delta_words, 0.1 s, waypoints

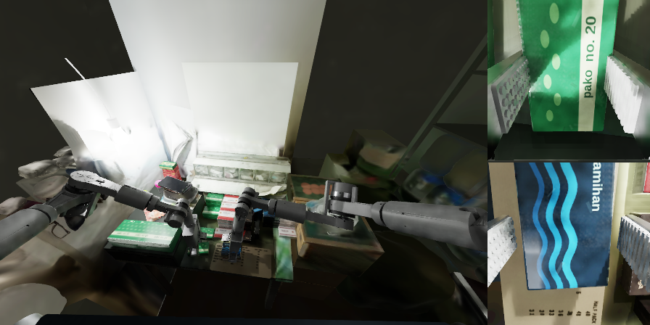R -51 736 346, -14 99 8, 9 -7 99, 68. L -225 781 373, 0 100 -1, 7 -1 -100, 47. Base. Camera 804, 0 58 81, 100 0 0

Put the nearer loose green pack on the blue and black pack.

R right 1 up 1 near 1 ccw 1 open 1 L up 2 near 3 tipaway 0 close 2 B500500500
